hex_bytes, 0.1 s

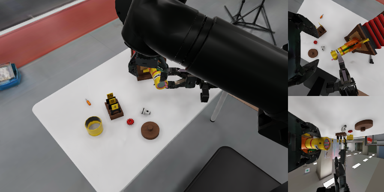R 70 678 659, -100 3 2, -3 -100 -2, 54. L 17 610 575, 2 100 9, 97 0 -26, 90. Camera 789, 0 77 63, 100 0 0

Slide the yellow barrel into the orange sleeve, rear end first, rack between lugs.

7EF7FE800800800800DC980080080080080080007A
